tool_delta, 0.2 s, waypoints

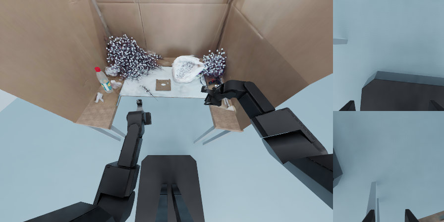R 257 496 345, -32 93 18, 29 -9 95, 23. L -141 535 236, -5 94 34, 99 1 12, 57. Base. Camera 676, 0 87 49, 100 0 0

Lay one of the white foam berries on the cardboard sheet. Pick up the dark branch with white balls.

R500500500500500500501 L500500500500500500501 B510502500
